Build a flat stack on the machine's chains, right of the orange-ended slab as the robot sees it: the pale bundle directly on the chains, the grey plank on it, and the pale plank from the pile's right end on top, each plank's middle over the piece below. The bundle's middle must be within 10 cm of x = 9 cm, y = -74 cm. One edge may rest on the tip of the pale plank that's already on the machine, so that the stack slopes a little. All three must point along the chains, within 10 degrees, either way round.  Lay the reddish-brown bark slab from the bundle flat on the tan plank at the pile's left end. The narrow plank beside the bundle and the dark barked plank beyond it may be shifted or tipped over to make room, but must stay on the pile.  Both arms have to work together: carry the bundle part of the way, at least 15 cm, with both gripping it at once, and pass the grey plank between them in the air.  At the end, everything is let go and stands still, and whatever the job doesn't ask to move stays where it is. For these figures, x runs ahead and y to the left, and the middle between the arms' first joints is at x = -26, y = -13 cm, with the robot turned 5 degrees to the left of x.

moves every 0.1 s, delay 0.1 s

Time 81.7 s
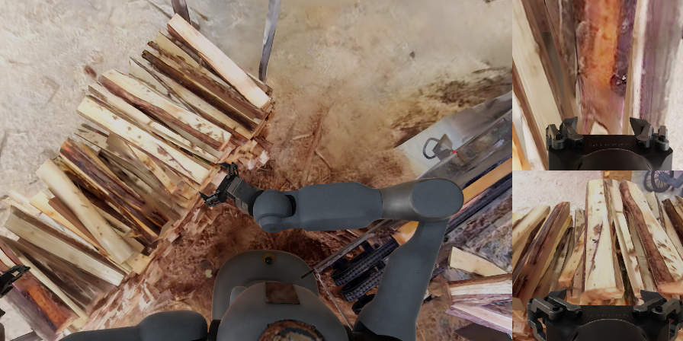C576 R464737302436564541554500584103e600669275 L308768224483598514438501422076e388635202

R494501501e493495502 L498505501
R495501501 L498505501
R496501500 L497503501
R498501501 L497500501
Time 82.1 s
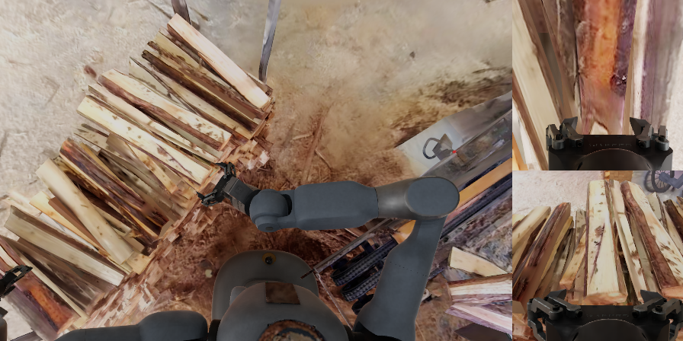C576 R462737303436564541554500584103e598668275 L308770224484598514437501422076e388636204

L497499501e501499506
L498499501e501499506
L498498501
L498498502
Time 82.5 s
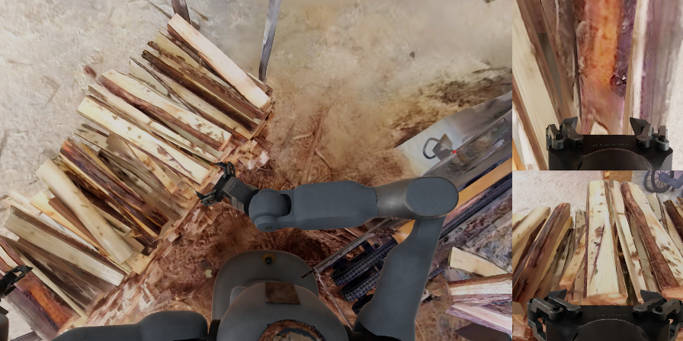C576 R461737303436564542554500584103e598668276 L308770224483598514438500422076e388636205

L498498502
L498498502
L498498502
L498498502
L498498501
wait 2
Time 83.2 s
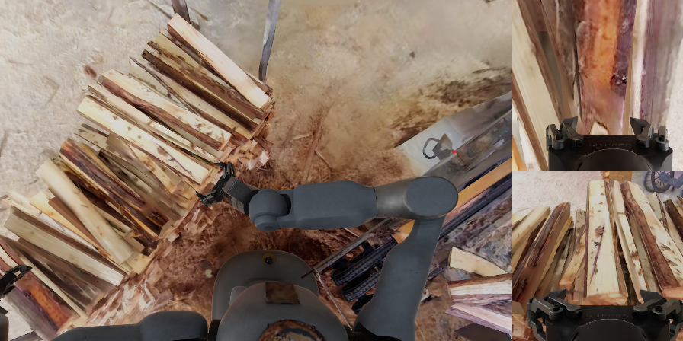C576 R461737303436564541554500584103e598668276 L308770224483597514437500422076e388636205

hold
R498501500500499500483 L500501500
R497502501500499500483 L500503500
R496503502500499500487 L500505500
R496504503 L501506499
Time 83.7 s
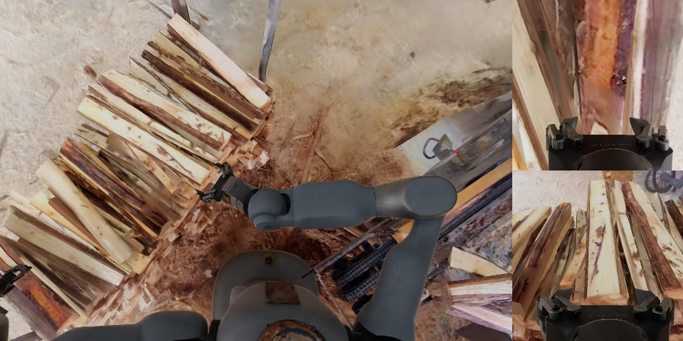C576 R460738303435564541553500585087e597668276 L308771224483597514437500422076e388637205

R496504503 L500505499
R497503502 L500505499e499502507
R498502501 L500505499e500502508
R497502502 L501504499499499500490
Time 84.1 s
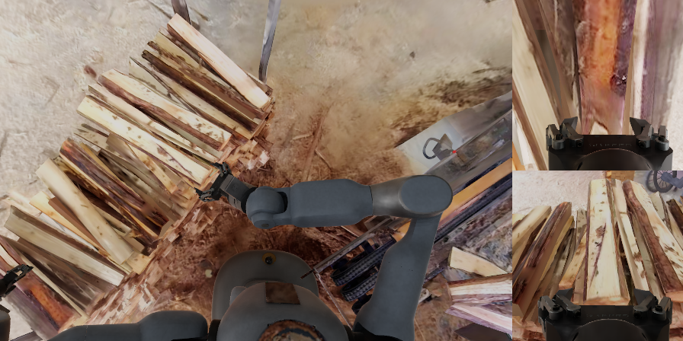C576 R459739304435564541553500585087e596669277 L307772224483597514437500422076e387637206

R496503502 L501504500
R496503502 L502504500
R496503502 L502505499
R496503502 L502505499
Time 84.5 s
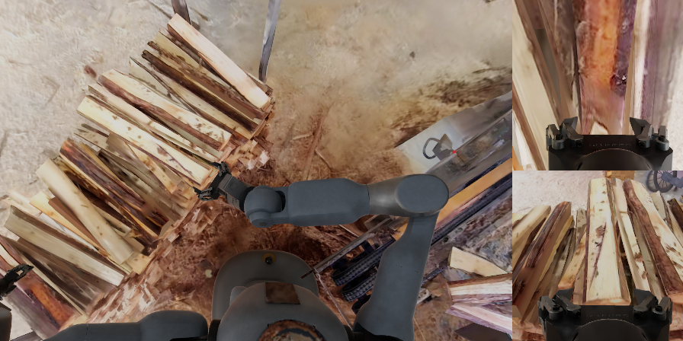C576 R458740305435564541553500585087e594670277 L307773224482597514438500422076e387638207

R496503502 L501505499
R497502502 L500504499
R497501502 L500503499
R497502502 L500503499
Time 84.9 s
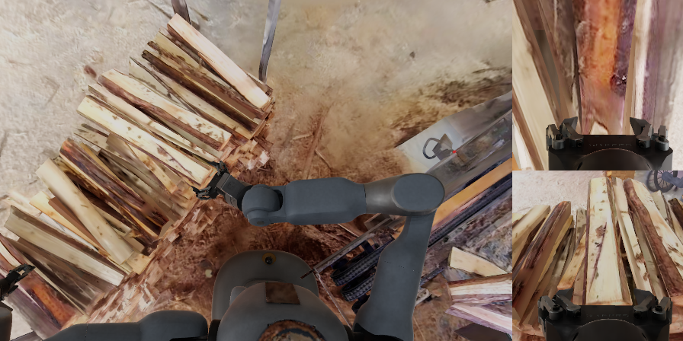C576 R456741306435564541553500585087e593671278 L308774224482597514438500421076e387639208

R496503502 L500503499e500501506
R496503502 L501503499e500502507
R496503502e498508501 L501503499
R496503502e498508501 L501503500
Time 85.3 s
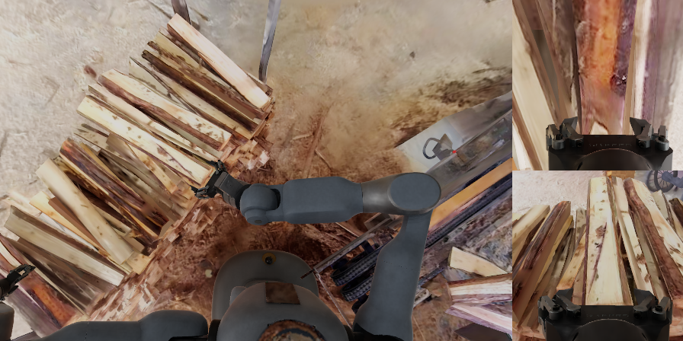C576 R455742307435564541553500585087e592671278 L307774224482597514438500421076e387639209

R497502502 L501503501
R497500503501499500500 L501502500
R496501503
R496503502 L501502499
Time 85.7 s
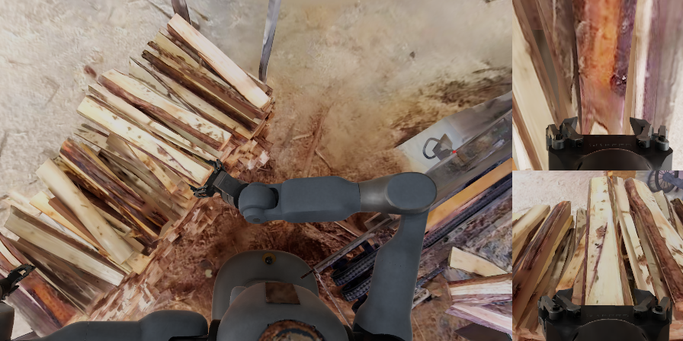C576 R454743308435564540553500585087e591673278 L308775224482597514438500421076e387639209

R496504502 L501502499
R496503502 L501502499
R496503502 L501503499
R497502501 L501503499
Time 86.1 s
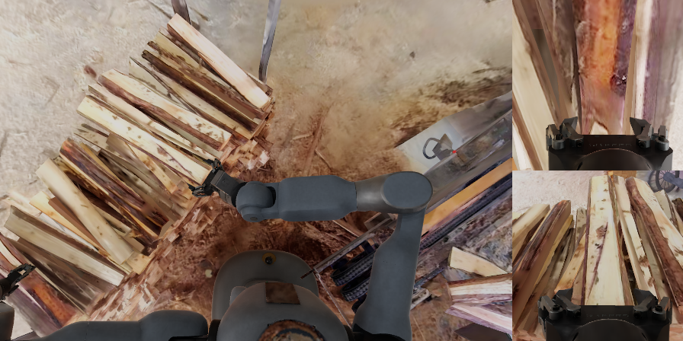C576 R452745308435564540552500585087e589674279 L308775224482597514438500421076e387639209

hold
hold
hold
hold
R500500500500500500460 L500501499500500500518
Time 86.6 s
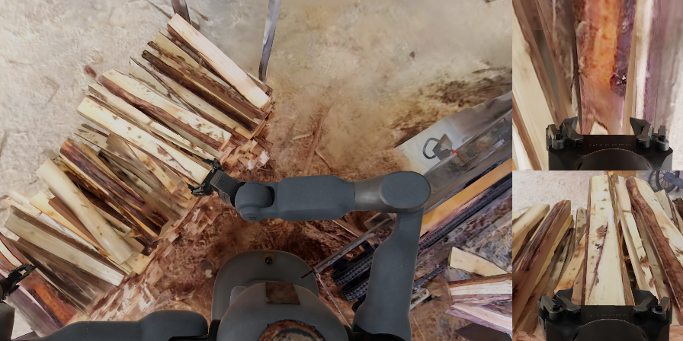C576 R452745309435564540552500585087e589674279 L308775224482597514438500421076e386640209

R500500500500500500460 L500501499500500500518
R500500498499499500460 L500501499500500500516
R499500497499499500460 L501501499500500500506
R499500498500499500460
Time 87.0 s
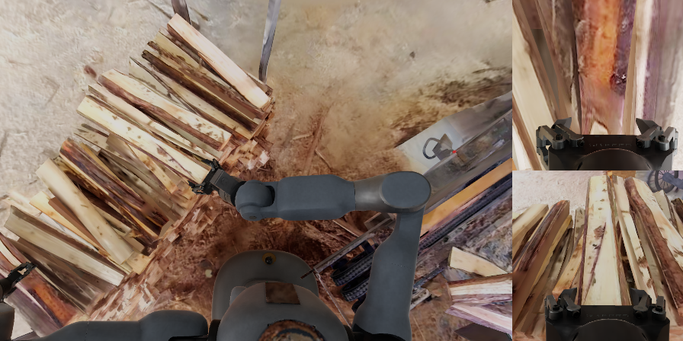C576 R452745309435564541553499585076e589674279 L307775224482597514438500422093e386640209

R500500498500500500460 L502501499
R499500497 L502501499
R499500497 L502486499
R500500498 L501471500
